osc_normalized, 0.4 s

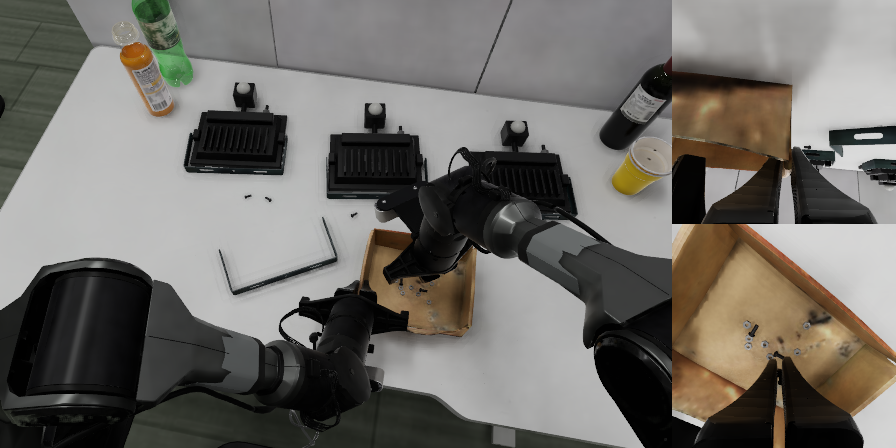R 285 -109 58, 1 -1 -100, 59 -80 1, 3. L 240 -20 50, 73 -4 -68, -2 100 -8, 6. Camera 13 -28 705, 45 9 -89, 19 -98 0

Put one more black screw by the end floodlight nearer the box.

[0.142, -0.184, 0.106, -0.006, -0.019, -0.152, 1.00, 0.000, 0.000, 0.000, 0.000, 0.000, 0.000, 0.93]
